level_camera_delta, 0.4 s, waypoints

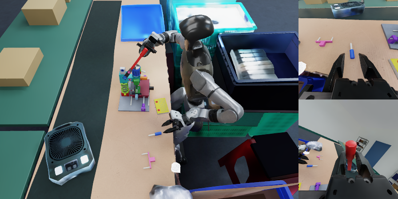R -30 623 764, -29 -23 -93, -79 -49 37, 20. L 78 887 507, -85 49 -17, -16 5 99, 34. Camera 948, 0 79 61, 100 0 0

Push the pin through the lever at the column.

R500500500499500500480 L504513504502497498501
